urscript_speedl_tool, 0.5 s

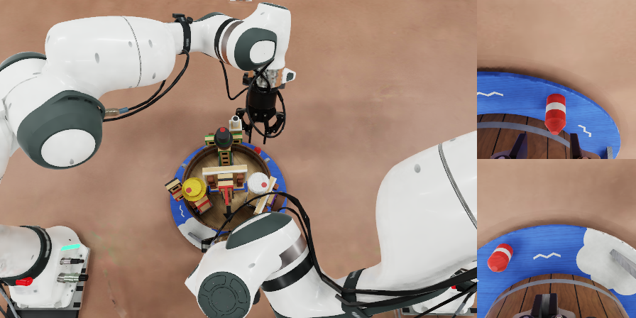R -24 736 38, -1 97 26, -100 -1 -2, 9. L 53 761 322, -7 82 -56, 99 0 -11, 40. Camera 849, 0 95 32, 100 0 0

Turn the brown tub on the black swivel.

speedl(in_tool([0.000, 0.000, 0.000, 0.00, 0.00, 0.00]), a=5) # right
rq_move(255) # right
speedl(in_tool([0.001, -0.001, 0.000, 0.00, 0.00, 0.00]), a=5) # left
rq_move(138) # left
